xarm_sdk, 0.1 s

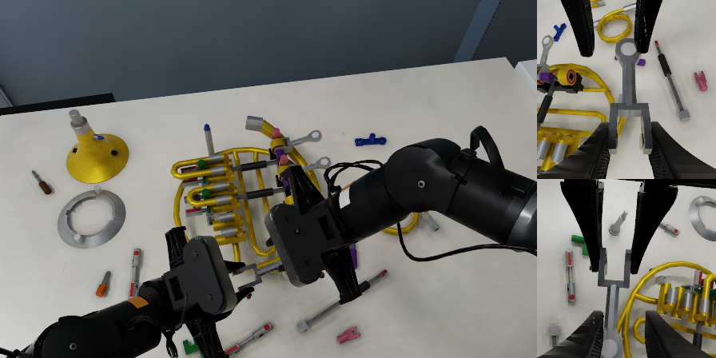R 217 -20 226, 12 55 -83, 92 25 30, 28. L 205 40 185, 33 -74 -59, -94 -20 -27, 26. Camera -5 37 736, 54 -9 -83, -17 -99 0
right.set_servo_cartesian([216.8, -19.6, 225.6, 160.2, -28.7, 114.8])
right.set_gripper_position(236)
left.set_servo_cartesian([204.9, 40.5, 185.4, -155.3, -49.3, -97.2])
left.set_gripper_position(224)

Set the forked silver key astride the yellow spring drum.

right.set_servo_cartesian([218.0, -17.3, 220.0, 161.0, -29.5, 113.8])
right.set_gripper_position(243)
left.set_servo_cartesian([209.5, 41.4, 187.2, -154.9, -49.7, -95.9])
left.set_gripper_position(0)
